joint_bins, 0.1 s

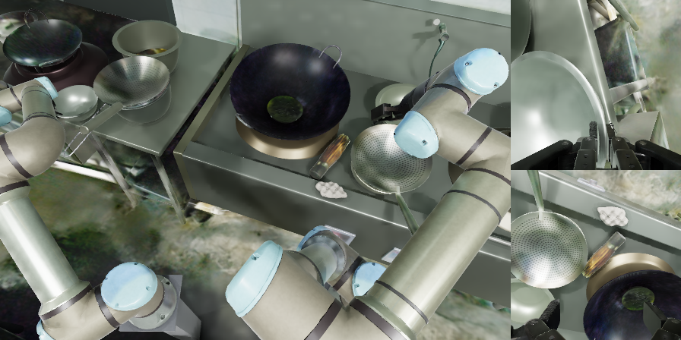R joints 45 -126 111 -96 -70 -40, 378 -364 410, 47 2 -88, -1 100 2, 88. L joints 125 -35 51 -117 -117 -20, 702 814 83, 39 -27 -88, -70 53 -48, 11. Camera -179 7 988, 56 -1 -83, 0 -100 2

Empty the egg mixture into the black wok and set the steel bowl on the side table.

128 128 128 128 128 128 255 128 128 129 127 128 128 0
